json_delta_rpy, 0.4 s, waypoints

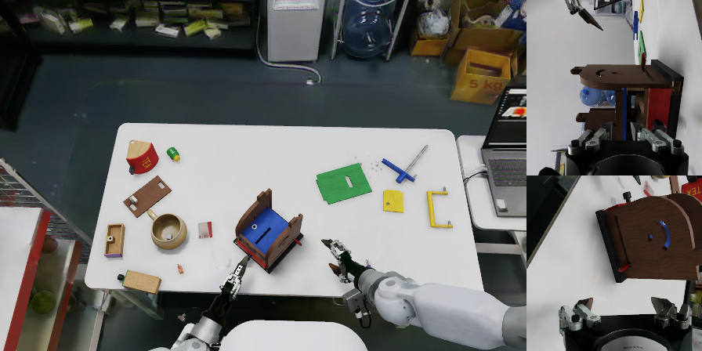R 444 -160 103, 59 45 -67, 60 31 74, 83. L 416 73 94, 90 -43 0, 0 0 -100, 27. Camera 48 -13 1338, 46 3 -89, 3 -100 -2

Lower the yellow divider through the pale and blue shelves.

{"right": {"position": {"x": 86.8, "y": -97.8, "z": -19.2}, "rotation": {"roll": -24.1, "pitch": 1.4, "yaw": 14.3}, "grip": 0.94}, "left": {"position": {"x": 0.3, "y": 0.1, "z": 0.3}, "rotation": {"roll": 0.0, "pitch": 0.1, "yaw": 0.0}}}
